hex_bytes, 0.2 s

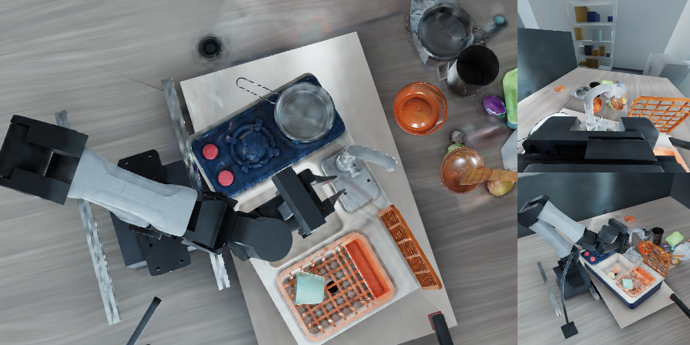R 111 1327 163, 82 26 51, 53 -1 -85, 21. Camera 1525, 0 99 14, 100 0 0

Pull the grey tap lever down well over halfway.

80C80080380280780AB26
